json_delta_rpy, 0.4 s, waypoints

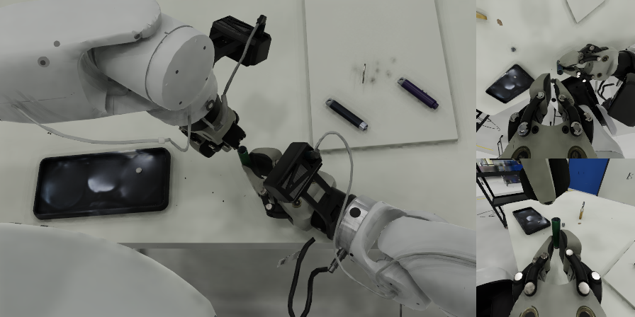R 391 -45 69, 47 88 0, 88 -47 0, 11. L 392 -21 135, 16 -8 -98, -48 -88 -1, 7. Camera 3 -215 860, 44 21 -87, 12 -98 -17

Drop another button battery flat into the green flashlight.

{"right": {"position": {"x": -0.2, "y": 0.0, "z": -0.2}, "rotation": {"roll": 0.0, "pitch": -0.1, "yaw": 0.0}, "grip": 0.00}, "left": {"position": {"x": 1.1, "y": -12.0, "z": -6.1}, "rotation": {"roll": -0.1, "pitch": 0.0, "yaw": 0.0}, "grip": 0.00}}
